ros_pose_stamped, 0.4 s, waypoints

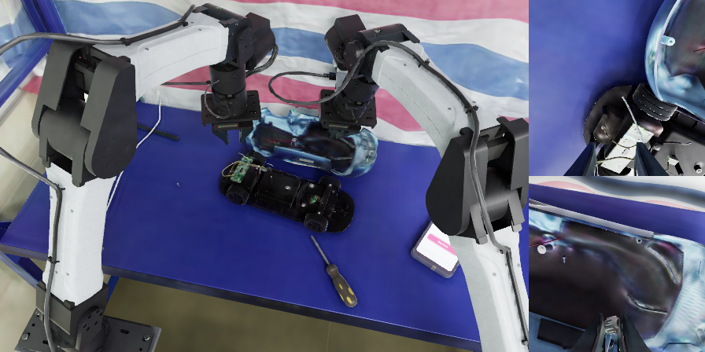R 452 -22 90, 17 15 -97, 17 -98 -12, 11. L 387 167 101, 6 1 -100, 31 -95 1, 25. Camera -121 9 698, 58 11 -81, 20 -98 1
right_pose: {position: {x: 0.4521, y: -0.0223, z: 0.0901}, orientation: {x: -0.990, y: -0.081, z: -0.094, w: 0.069}}
right_gripper: {position: 0.0112}
left_pose: {position: {x: 0.3865, y: 0.1669, z: 0.1014}, orientation: {x: 0.987, y: 0.158, z: 0.029, w: 0.002}}
left_gripper: {position: 0.0252}

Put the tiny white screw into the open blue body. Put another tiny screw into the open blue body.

right_pose: {position: {x: 0.4565, y: -0.0251, z: 0.0429}, orientation: {x: -0.994, y: -0.051, z: -0.080, w: 0.045}}
right_gripper: {position: 0.0000}
left_pose: {position: {x: 0.3536, y: 0.2246, z: 0.0875}, orientation: {x: 0.960, y: 0.278, z: 0.015, w: -0.002}}
left_gripper: {position: 0.0283}
